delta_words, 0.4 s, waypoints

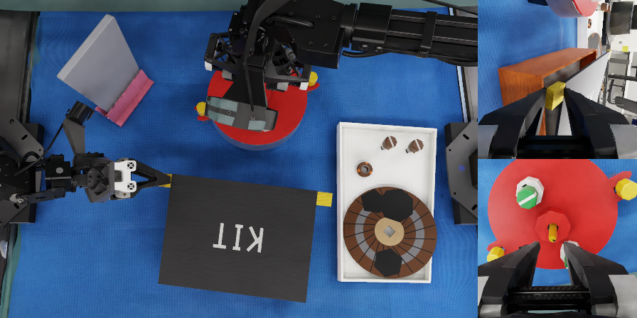R 19 642 267, 1 100 0, -97 1 22, 25. L -141 690 117, 87 47 10, 48 -87 -7, 18. Camera 792, -2 98 21, 100 2 0

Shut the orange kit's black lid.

R right 0 tipaway 0 close 1 L left 3 down 26 away 3 tipnear 7 ccw 4 tipright 1 close 1
